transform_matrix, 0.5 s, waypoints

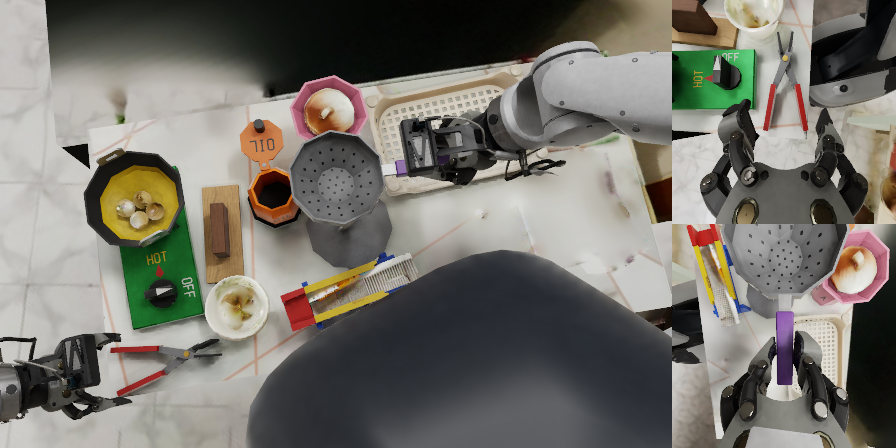R 365 -214 171, 19 54 -82, 95 -30 2, 24. L 308 319 59, -16 -73 -66, -98 22 -1, 83. Camera 181 19 1011, 19 -9 -98, -44 -90 0
right matrix: 0.239 0.953 0.187 0.365 0.783 -0.303 0.544 -0.214 0.575 0.016 -0.818 0.171; gripper: 0.024
left matrix: -0.150 -0.975 -0.161 0.308 -0.645 0.220 -0.732 0.319 0.749 -0.006 -0.663 0.059; gripper: 0.083

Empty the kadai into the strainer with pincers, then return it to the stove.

right matrix: 0.160 0.981 0.109 0.414 0.819 -0.193 0.540 -0.160 0.551 0.003 -0.835 0.167; gripper: 0.000
left matrix: -0.151 -0.975 -0.163 0.308 -0.645 0.222 -0.732 0.318 0.749 -0.006 -0.662 0.059; gripper: 0.084
